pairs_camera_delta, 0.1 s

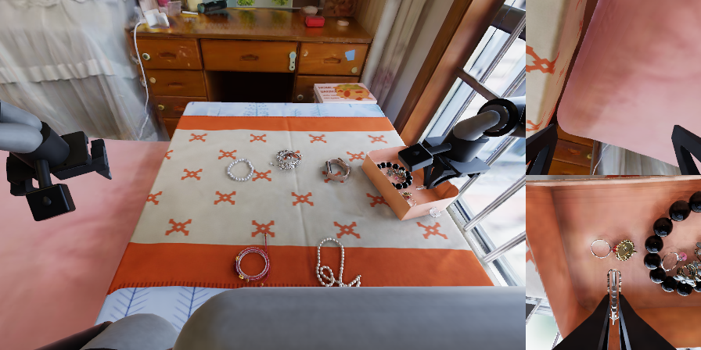R 368 19 518, -1 69 72, -18 -71 68, 7. L -341 12 443, -11 50 86, -90 32 -30, 89. Base. Camera 438, 0 -69 -73

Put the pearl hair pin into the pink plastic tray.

R: position x=-1 y=+8 z=+6 rotation rx=-0.3 ry=-0.2 rz=+0.0 grip=-6 | L: rotation rx=+0.1 ry=+0.1 rz=+0.0 | base forward=+0 left=+0 turn_left=+0.0
